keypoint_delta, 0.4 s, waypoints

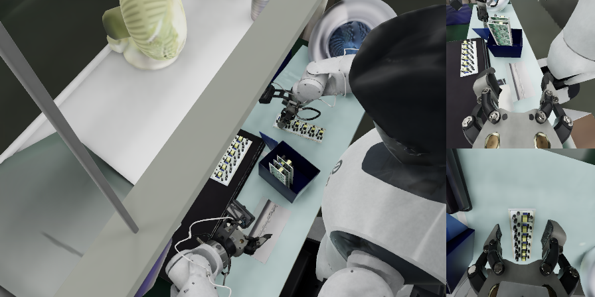R 219 1148 754, -24 97 11, 38 -1 93, 87. L 88 1005 314, 67 39 63, 70 -6 -71, 88. Camera 1187, 0 88 48, 100 0 0

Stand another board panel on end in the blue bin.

R497521501504501509497501489 L500500500503500497497501503
